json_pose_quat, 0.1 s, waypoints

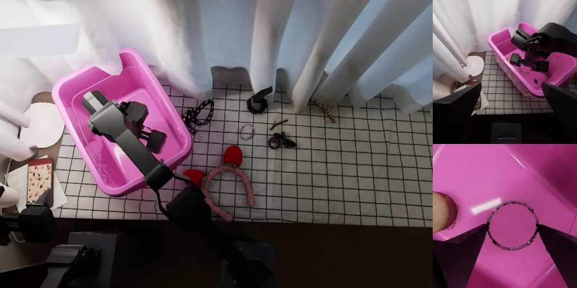R 361 119 45, 18 -5 -98, -28 -96 0, 70. L 153 231 339, 73 1 -68, 1 -100 0, 86. Camera 121 -125 859, 28 1 -96, 6 -100 0
{"right": {"position": [0.361, 0.119, 0.045], "rotation": [0.011, 0.986, -0.140, 0.091], "gripper": 0.070}, "left": {"position": [0.153, 0.231, 0.339], "rotation": [0.001, -0.916, -0.007, -0.401], "gripper": 0.086}}

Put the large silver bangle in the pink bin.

{"right": {"position": [0.362, 0.123, 0.029], "rotation": [0.014, 0.986, -0.140, 0.088], "gripper": 0.086}}
